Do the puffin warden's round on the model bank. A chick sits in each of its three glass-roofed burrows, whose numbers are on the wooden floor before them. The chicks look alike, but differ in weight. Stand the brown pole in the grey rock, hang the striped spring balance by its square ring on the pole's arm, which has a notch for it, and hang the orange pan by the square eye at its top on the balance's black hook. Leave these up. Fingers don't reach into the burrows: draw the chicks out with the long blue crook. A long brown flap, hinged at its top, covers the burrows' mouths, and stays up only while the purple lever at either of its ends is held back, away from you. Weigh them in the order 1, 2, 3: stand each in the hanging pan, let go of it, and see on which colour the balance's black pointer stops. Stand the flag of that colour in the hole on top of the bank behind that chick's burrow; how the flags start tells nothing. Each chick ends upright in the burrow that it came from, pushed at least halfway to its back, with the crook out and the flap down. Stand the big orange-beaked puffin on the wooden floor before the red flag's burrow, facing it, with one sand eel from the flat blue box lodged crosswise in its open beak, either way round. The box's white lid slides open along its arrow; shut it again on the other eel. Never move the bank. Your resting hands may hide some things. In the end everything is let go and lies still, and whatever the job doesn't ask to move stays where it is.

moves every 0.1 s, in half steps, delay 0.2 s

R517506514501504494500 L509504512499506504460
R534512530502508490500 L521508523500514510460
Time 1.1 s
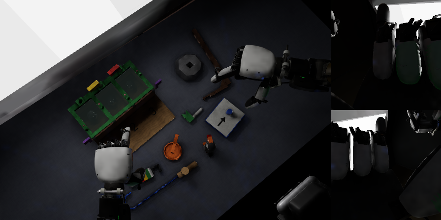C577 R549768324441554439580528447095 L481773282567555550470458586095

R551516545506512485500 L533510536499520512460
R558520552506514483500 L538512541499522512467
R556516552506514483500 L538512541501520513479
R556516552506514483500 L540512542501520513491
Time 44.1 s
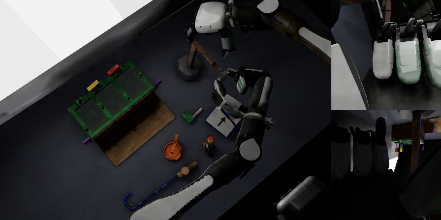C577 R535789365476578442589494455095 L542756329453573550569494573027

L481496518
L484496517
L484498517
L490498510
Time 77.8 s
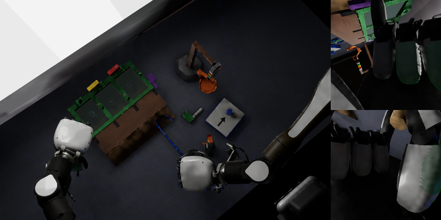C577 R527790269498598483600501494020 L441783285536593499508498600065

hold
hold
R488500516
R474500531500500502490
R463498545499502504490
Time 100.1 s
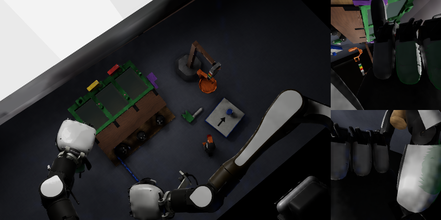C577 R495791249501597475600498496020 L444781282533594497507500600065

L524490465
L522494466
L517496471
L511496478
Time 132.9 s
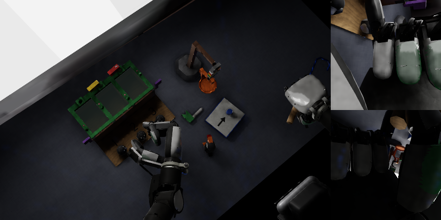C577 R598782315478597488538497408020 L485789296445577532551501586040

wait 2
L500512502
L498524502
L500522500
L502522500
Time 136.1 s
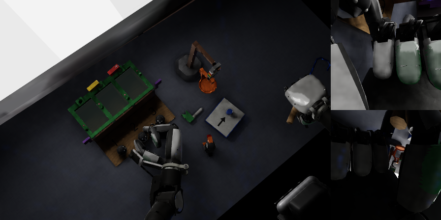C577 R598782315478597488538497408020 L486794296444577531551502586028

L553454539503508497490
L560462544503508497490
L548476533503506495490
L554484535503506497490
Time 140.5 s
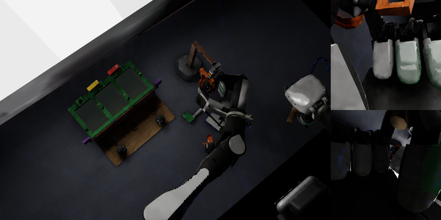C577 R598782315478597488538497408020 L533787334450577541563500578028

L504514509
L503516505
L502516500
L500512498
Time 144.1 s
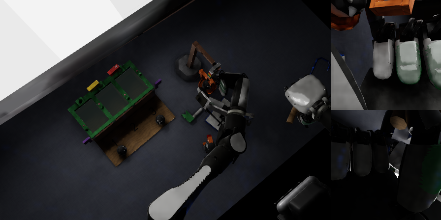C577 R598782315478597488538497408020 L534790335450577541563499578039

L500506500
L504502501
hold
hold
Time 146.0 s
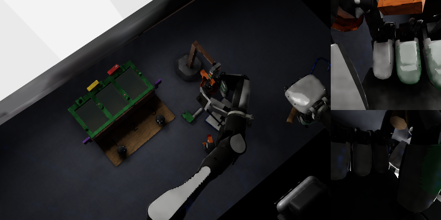C577 R598782315478597488538497408020 L536788334452577542566500575028

L475482464500496502490
L476488462
L478494460
L479496458
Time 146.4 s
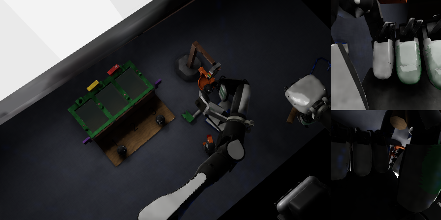C577 R598782315478597488538497408020 L533785328451577541565500576028

L477496458
L459482466502498498490
L444470477503496497490
L423474476504490501490
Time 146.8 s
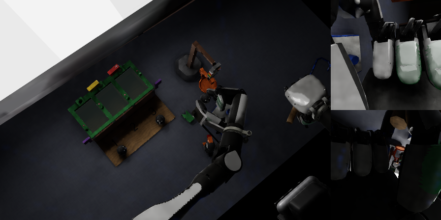C577 R598782315478597488538497408020 L531784321453578541565500576028

L414484470503486503490
L414496464503486503490
L417502460500486502490
L415502460499486504490
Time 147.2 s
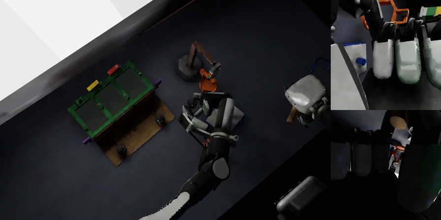C577 R598782315478597488538497408020 L518781316451577540561497580028

L416500462500488502490
L438498474499492504490
L439500470499490504490
L437504461500490502490
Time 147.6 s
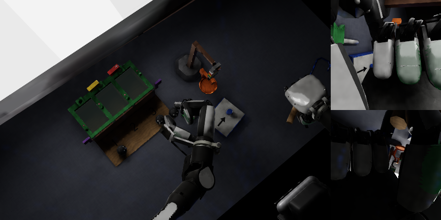C577 R598782315478597488538497408020 L505782310448577536554498584028

L433508454500490502490
L442504466499490506490
L442510468501490506490
L446520469501490504490
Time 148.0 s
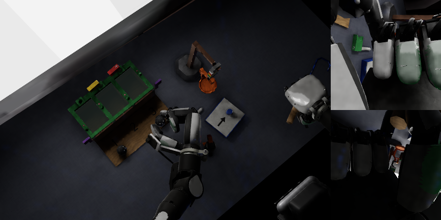C577 R598782315478597488538497408020 L495784303445578532550499587028

L446528465499492504490
L453522473497492503490
L467520484499496506490
L481524494
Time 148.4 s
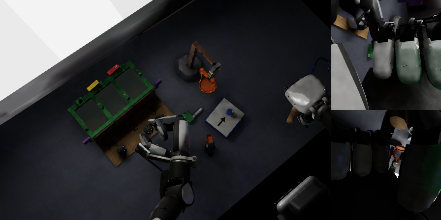C577 R598782315478597488538497408020 L488789298444577529546500589028

L488528497500498500490
L494526499
L500516500
L500512500
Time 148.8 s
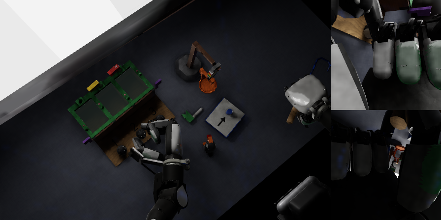C577 R598782315478597488538497408020 L484793297443577528545500590028

L500514500
L500516500
L500516500
L502514502
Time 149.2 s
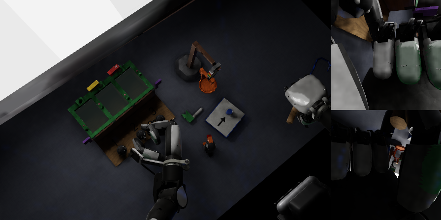C577 R598782315478597488538497408020 L484796297443577528545500590028

L502508502
hold
hold
hold
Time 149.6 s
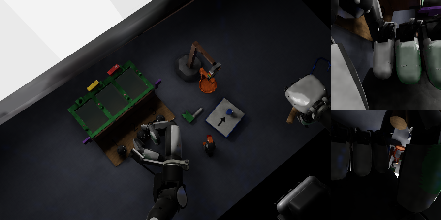C577 R598782315478597488538497408020 L484798297443577528545500590028

L500504500
L500510500
L500514500
L500516500
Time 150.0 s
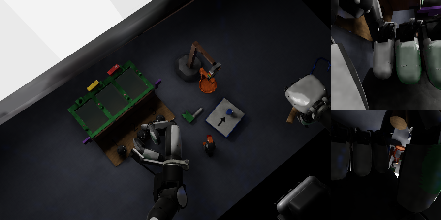C577 R598782315478597488538497408020 L484798297443577528544500590028

L502512498
L502508498
L503508497
L503508497
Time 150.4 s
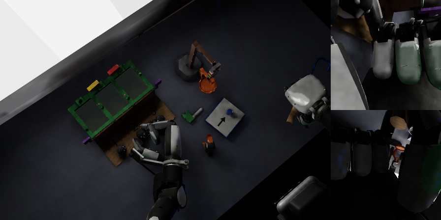C577 R598782315478597488538497408020 L484799298442576530544499590028

L503508497
L503508497
L503508497
L500500500500500500490
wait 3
L500500500500500500521
L500500500500500500521
L500500500500500500518
L500494502502500500511
L497492503502500500508
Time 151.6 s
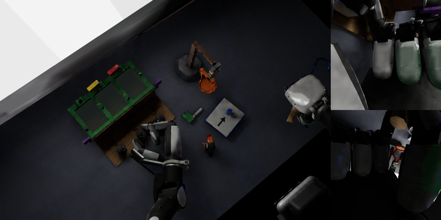C577 R598782315478597488538497408019 L484800297442577529545500590036

L498494502502500500506
L498496502502500502505
L498498502502500500505
hold
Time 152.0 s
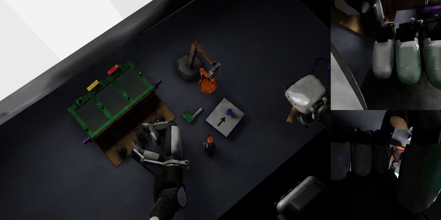C577 R598782315478597488538497408019 L484800297443577529545500590040

hold
hold
hold
hold
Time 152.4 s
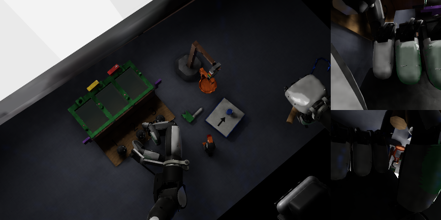C577 R598782315478597488538497408019 L484800298443576530545499589040

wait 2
L509480496
L519460490
L527446490502496500500
L525442491504494499500
L521452505508482494500
L517460516510472494500
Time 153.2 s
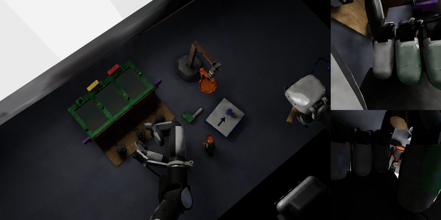C577 R598782315478597488538497408019 L488792296441575529543499590040

L519472533508464494500
L529484544505462495500
L537492545504462493500
L540496540501464494500
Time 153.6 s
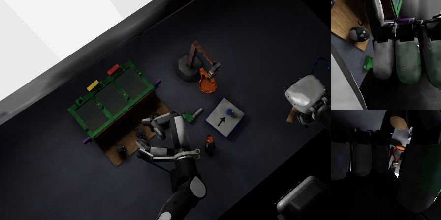C577 R598782315478597488538497408019 L487786299436575516519496598040

L541500534499464496500
L540504532499462496500
L540508530499462496500
L538508529498464498500
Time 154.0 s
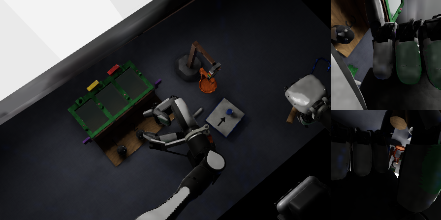C577 R598782315478597488538497408019 L491785304436576497491497600040

L534506522498478498500
L530504519498482500500
L526506514498480500500
L520506511498480500500
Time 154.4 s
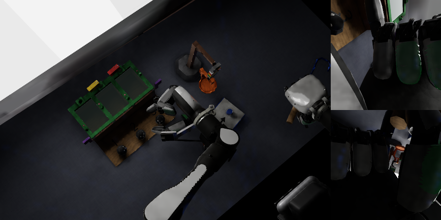C577 R598782315478597488538497408019 L495787307438577483472498596040

L522504511498482500500
L522504511498484500500
L518502510498486500500
L517502508500488500500
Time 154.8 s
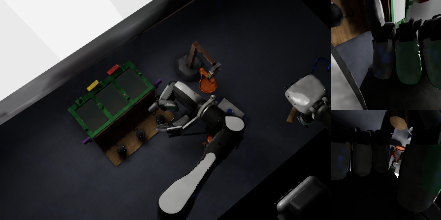C577 R598782315478597488538497408019 L497788308441577474458499591040

L513502505500492500500
L511502505498494500500
L509502504
L505500503
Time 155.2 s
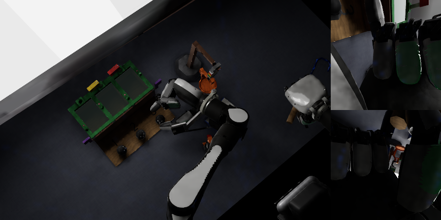C577 R598782315478597488538497408019 L498788309443576469452500588040

L506498501
hold
hold
hold
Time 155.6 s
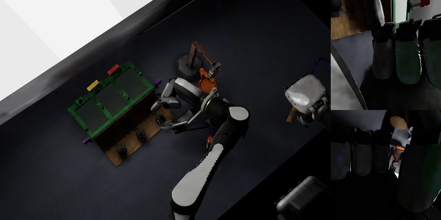C577 R598782315478597488538497408019 L498788309443576469452500587040

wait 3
L500516500
L500528502
L502526500
L500526498
L500524498
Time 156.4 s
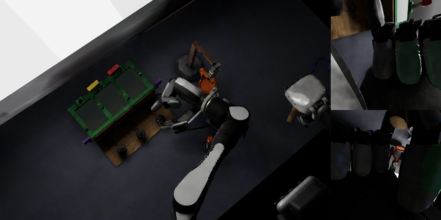C577 R598782315478597488538497408019 L499791309443576468451500587040

L500522500
L500522498
L500520500
L500518500
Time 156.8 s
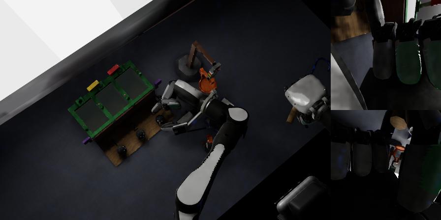C577 R598782315478597488538497408019 L499794309444576468451500587040

L500518498
L500516498
L500512500
L500506500
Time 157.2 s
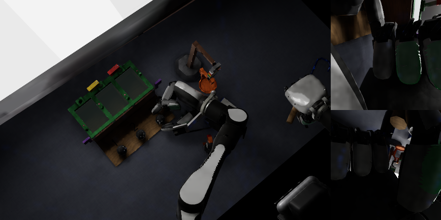C577 R598782315478597488538497408019 L499797309444576468451500587040

hold
hold
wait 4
L498502500502502500460
L500502500502502500460
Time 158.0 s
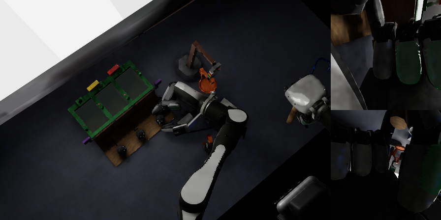C577 R598782315478597488538497408019 L499798309444576468451500587040

L498502500500500500472
L500500500500500498476
L500500500500500498476
L498500500500500500476
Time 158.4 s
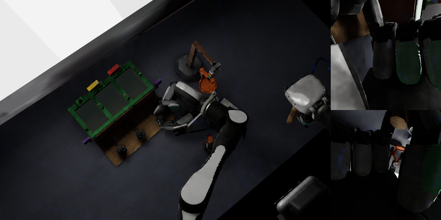C577 R598782315478597488538497408019 L499798309443576470452499588027

hold
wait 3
L498482498
L497464497
L498454502500506500490
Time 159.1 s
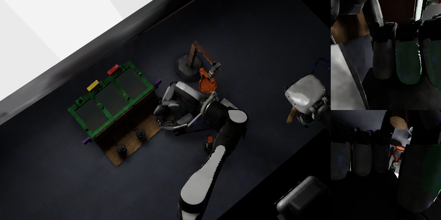C577 R598782315478597488538497408019 L499798309443577470453500588027

L494448507502514500490
L500458508502526500490
L505468507500534500490
L513476505500538498490
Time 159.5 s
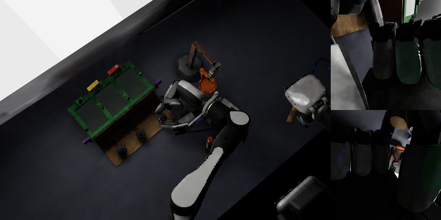C577 R598782315478597488538497408019 L500790310442577475461501592027

L520480502500538498490
L522482501500538500490
L527482500500538502490
L526482502500540502490
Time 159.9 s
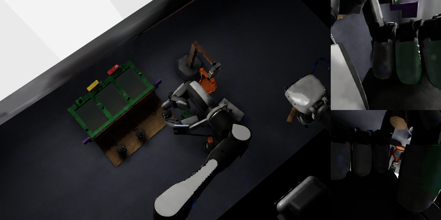C577 R598782315478597488538497408019 L505787311438578491486501599027

L528482504500540500490
L531484509500538500490
L532482513502538502490
L536482523503538503490
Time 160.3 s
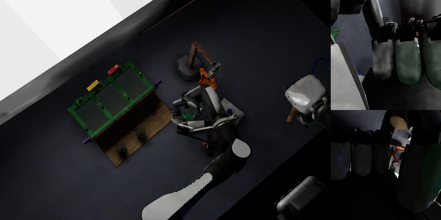C577 R598782315478597488538497408019 L512785313438578507513501599027

L541480528503540503490
L541482528504540501490
L540484523504540501490
L534494514502534502490
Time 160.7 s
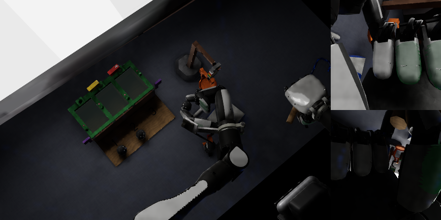C577 R598782315478597488538497408019 L521782318443578525540499592027

L530506505502530502490
L516508500500518502490
L514510501499514504490
L515510506499512504490
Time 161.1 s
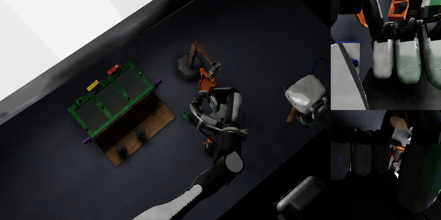C577 R598782315478597488538497408019 L527783319449578537558499581027

L511506507502508502490
L508504512
L507500516
L508498518
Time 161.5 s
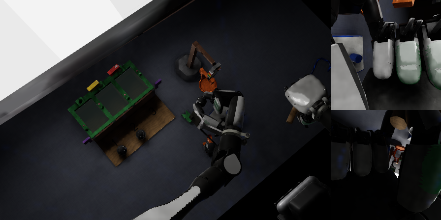C577 R598782315478597488538497408019 L529784320450577539562500578027

L511494517
L510492519
L510494519
L509494514
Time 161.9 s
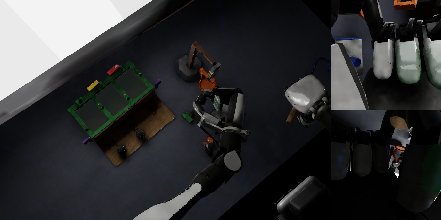C577 R598782315478597488538497408019 L529785322450577539562500579027

L506494510
L505494505
L503494505
L503492505
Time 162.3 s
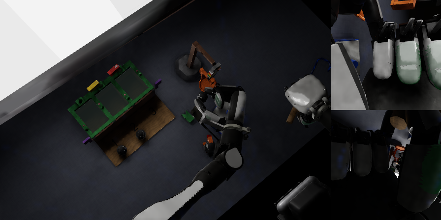C577 R598782315478597488538497408019 L530785324450577539562500579027

L503494505
L503496505
L502498502
hold
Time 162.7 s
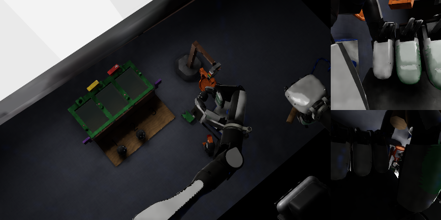C577 R598782315478597488538497408019 L531784324450577540562500578027

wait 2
L504498509
L508498520
L510498527
L512498527
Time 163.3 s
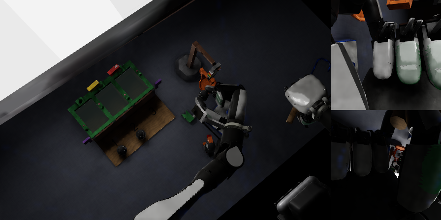C577 R598782315478597488538497408019 L531784326450577540562500579027

L515504526
L513506524
L514512522
L512516519
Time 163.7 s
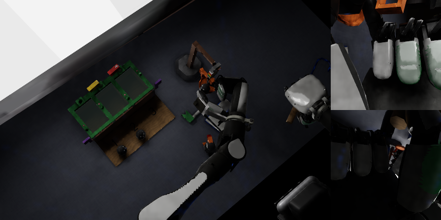C577 R598782315478597488538497408019 L532784331449576540562500579027

L509514512
L506514508
L506514508
L505516507
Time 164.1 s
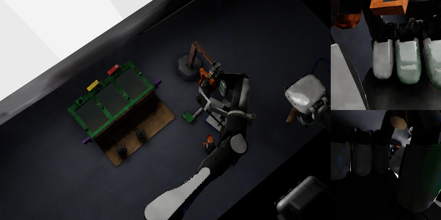C577 R598782315478597488538497408019 L534786334450576541562499578027

L503518503
L502518500
L502514498
L500510498
